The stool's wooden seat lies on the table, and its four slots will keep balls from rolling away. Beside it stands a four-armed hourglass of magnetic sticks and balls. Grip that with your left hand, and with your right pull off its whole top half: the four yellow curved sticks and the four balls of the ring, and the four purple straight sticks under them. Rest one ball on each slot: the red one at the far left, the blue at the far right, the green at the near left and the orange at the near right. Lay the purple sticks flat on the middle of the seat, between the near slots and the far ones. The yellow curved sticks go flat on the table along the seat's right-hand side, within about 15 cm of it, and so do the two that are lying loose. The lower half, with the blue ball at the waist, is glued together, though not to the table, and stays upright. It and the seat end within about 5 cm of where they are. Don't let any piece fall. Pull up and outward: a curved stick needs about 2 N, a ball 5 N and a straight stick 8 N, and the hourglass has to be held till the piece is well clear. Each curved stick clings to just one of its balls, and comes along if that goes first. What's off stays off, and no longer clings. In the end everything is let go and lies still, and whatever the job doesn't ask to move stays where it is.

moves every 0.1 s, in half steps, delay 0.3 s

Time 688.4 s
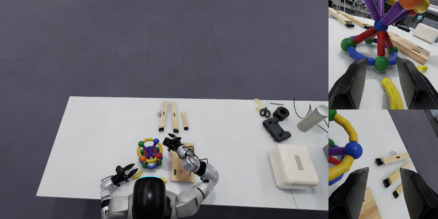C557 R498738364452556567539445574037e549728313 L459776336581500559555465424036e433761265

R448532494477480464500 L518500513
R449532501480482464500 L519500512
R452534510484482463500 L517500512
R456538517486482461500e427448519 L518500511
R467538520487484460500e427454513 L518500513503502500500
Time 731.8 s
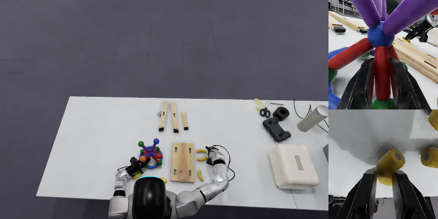C557 R572788364520586546409499541017e559721304 L477777348581499558555467423017e440765276

R479422484500498503500
R458402484498494507500
R434392485494488514526
R416396486489482518526
R403402487488478522516
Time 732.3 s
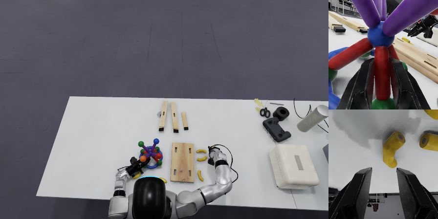C557 R572776361522586546409501541029e561715300 L477777348581499558555467423017e440765276

R400404487486476524500
R396408488484478523500
R396410488485480522500
R397422489487482521500
R404432491488486519500
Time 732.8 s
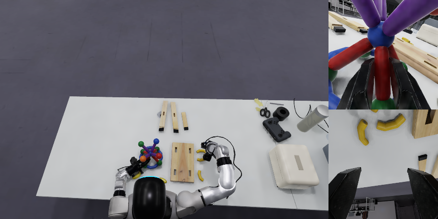C557 R554753359505591541405493529055e560706299 L477777348581499558555467423017e440765276

R411448493488490517500
R417454496490492515500
R419464499491496514500
R416468501492498512500
R414480504495502510500
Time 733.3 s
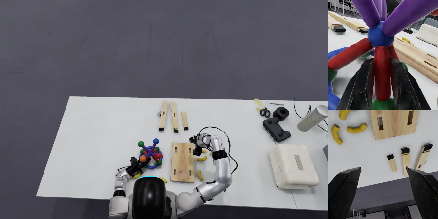C557 R535739358492594534404484521055e556701305 L477777348581499558555467423017e440765276

R409486505497504508500
R411498507498508504500
R412504508500510503500
R415512508503514500500
R419516510504518499500
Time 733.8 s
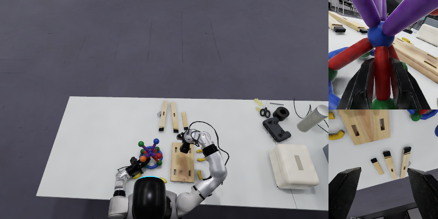C557 R517735359487594531405480524055e550699310 L477777348581499558555467423017e440765276

R419520510507520496500
R420522508507522496500
R425526510512526495500
R427528510513530493500e425488528
R436530513513528493500e424492524
